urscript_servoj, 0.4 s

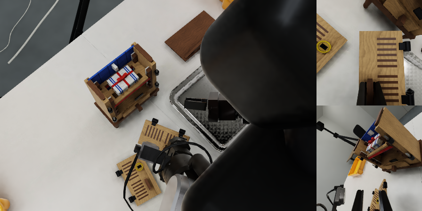R joints -41 -63 97 -126 83 60 80, 231 -76 192, 76 61 -21, 22 -56 -80, 20. L joints -9 29 -55 -130 -20 74 -3, 195 35 94, 64 -14 -75, 36 -81 46, 8. Camera 106 162 884, 24 -24 -94, -71 -71 0
servoj([-0.7133, -1.0957, 1.7001, -2.1945, 1.4496, 1.0453, 1.3934]) # right
rq_move(134) # right
servoj([-0.1595, 0.5064, -0.9606, -2.2711, -0.3470, 1.2910, -0.0532]) # left
rq_move(207) # left

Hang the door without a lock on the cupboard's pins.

rq_move(133) # right
servoj([0.0890, 0.4715, -0.7637, -2.3385, -0.3133, 0.9523, -0.4167]) # left
rq_move(255) # left
